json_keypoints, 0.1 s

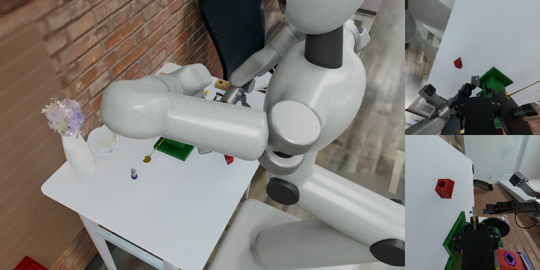R 315 -36 80, 8 97 -22, 2 22 98, 7. L 302 10 122, -2 -22 -97, 76 62 -16, 47. Camera -76 710 983, 32 -60 -73, -88 -47 0
{"right": {"points": [305.4, -152.3, 106.2, 314.3, -38.6, 66.6, 314.9, -32.7, 92.7]}, "left": {"points": [305.2, 36.3, 238.7, 327.7, 30.4, 116.3, 276.8, -11.2, 127.1]}}

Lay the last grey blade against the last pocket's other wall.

{"right": {"points": [305.3, -152.2, 106.1, 314.3, -37.7, 69.8, 314.7, -33.3, 89.3]}, "left": {"points": [306.0, 37.5, 246.6, 330.1, 31.8, 124.3, 277.7, -10.8, 135.1]}}
